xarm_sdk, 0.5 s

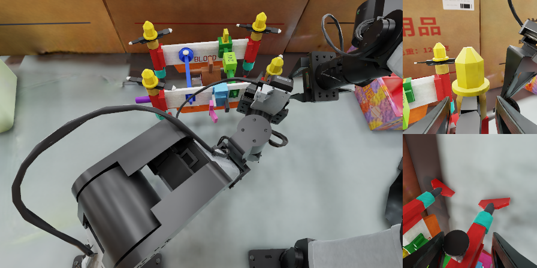R 395 -232 158, 42 29 -86, -89 -6 -45, 49. L 391 -164 187, 91 -39 16, -39 -92 -3, 47. Camera 80 6 553, 43 -1 -90, -3 -100 0
right.set_servo_cartesian([394.5, -231.9, 158.3, -152.2, 13.5, -79.1])
right.set_gripper_position(425)
left.set_servo_cartesian([390.9, -163.9, 186.5, -11.7, -80.8, 168.8])
left.set_gripper_position(405)

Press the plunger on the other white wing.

right.set_servo_cartesian([396.0, -232.3, 160.6, -151.9, 13.3, -79.1])
right.set_gripper_position(436)
left.set_servo_cartesian([390.3, -164.7, 188.3, -10.1, -80.4, 166.4])
left.set_gripper_position(410)
